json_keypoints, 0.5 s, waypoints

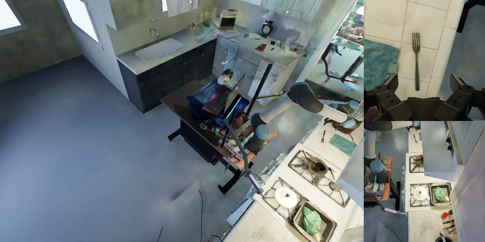R 368 567 138, 0 -1 -100, -98 -21 0, 84. Camera 203 -1107 1412, -48 43 -77, 67 75 0
{"arm": {"points": [368.4, 567.6, 258.2, 419.2, 577.5, 138.0, 317.0, 556.0, 138.4]}}

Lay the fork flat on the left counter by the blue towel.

{"done": true}
